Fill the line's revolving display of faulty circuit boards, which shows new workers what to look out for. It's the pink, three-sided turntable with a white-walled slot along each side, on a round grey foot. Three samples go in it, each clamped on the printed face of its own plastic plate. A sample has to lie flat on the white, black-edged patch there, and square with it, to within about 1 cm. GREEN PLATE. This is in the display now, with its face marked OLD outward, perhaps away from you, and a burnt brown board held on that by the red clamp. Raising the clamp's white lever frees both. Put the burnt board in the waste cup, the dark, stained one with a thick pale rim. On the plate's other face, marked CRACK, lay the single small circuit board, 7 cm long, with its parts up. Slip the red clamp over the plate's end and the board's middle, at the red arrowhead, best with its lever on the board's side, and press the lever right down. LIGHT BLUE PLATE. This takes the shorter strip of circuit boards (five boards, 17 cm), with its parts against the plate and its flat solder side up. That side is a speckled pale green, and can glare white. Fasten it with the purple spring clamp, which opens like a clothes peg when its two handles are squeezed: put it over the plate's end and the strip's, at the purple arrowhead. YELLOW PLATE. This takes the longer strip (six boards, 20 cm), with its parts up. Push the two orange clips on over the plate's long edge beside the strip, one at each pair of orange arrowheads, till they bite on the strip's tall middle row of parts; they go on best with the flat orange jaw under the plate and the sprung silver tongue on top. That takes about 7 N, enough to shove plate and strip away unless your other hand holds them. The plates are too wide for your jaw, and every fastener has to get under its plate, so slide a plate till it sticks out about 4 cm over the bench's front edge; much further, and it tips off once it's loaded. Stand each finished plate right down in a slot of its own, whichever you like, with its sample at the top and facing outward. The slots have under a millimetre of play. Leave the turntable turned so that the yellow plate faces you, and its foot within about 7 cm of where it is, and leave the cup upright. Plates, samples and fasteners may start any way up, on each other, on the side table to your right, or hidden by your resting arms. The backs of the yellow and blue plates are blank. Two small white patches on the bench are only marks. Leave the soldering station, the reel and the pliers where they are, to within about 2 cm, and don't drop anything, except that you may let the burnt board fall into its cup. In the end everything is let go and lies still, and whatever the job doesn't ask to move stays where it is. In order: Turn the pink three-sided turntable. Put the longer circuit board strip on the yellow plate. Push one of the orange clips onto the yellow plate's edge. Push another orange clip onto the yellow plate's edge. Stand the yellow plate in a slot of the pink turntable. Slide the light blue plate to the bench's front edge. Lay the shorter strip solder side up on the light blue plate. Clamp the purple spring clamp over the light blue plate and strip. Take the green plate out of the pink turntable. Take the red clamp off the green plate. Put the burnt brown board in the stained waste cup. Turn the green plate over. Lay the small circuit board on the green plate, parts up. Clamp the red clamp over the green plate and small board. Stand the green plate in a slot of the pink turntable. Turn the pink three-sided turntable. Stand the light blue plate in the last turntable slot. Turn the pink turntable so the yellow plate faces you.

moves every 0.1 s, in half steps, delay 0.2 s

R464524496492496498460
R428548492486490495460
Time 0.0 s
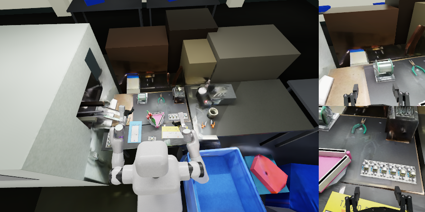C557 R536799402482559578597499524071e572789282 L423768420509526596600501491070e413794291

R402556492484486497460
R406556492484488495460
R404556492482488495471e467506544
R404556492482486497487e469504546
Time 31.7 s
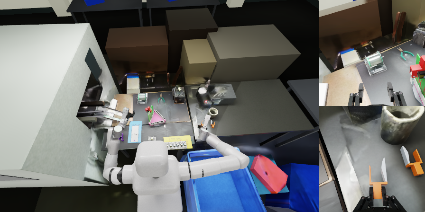C557 R593818395518576563595504468015e617726296 L432770411527534590591523464049e394786287

R391460473495460518490 L539516446502548536500
R393460473497460518490 L539518446504546536500
R395460473497460516490 L539516448506548534500
R393462473497460518490 L541514448508550531500
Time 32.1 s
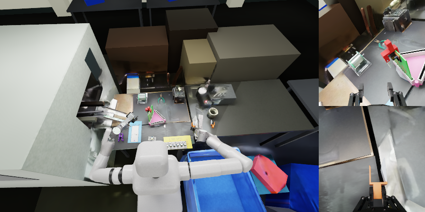C557 R573812389494580560599514493015e618723292 L440772402544541580569541440049e379775284

R391462475499460518490 L535514450510548529500
R393462473499460518490 L537516448512548527500
R389462473501460518490 L537516448515550523500
R387462475501460520490 L539516448517550521500
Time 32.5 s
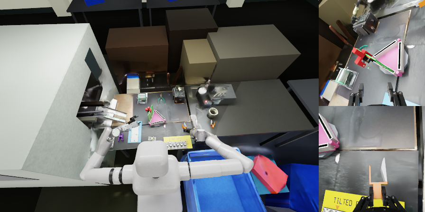C557 R548805381463578550593528524015e618722292 L450775389563548561529559425049e371763283

R385464473501460520490 L539514450519550517500
R387464473503460520490 L541512450519550515500
R387464473505462522490 L539514452521550513500
R387466473505462522490 L541512450521552509500
